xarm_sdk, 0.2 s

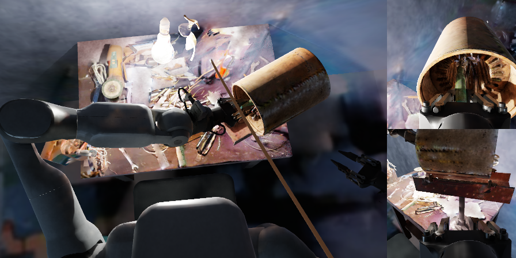R 217 -510 335, 64 56 -53, 66 -75 0, 39. L 404 -252 381, 33 -84 -43, -87 -44 20, 21. Camera 105 -43 1339, 24 -2 -97, -10 -100 0
right.set_servo_cartesian([216.6, -509.6, 335.1, 179.8, -58.1, 41.3])
right.set_gripper_position(371)
left.set_servo_cartesian([404.4, -252.1, 381.2, 154.5, -61.6, -40.3])
left.set_gripper_position(198)

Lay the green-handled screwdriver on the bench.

right.set_gripper_position(383)
left.set_servo_cartesian([380.3, -210.3, 380.1, 160.8, -62.7, -47.4])
left.set_gripper_position(0)
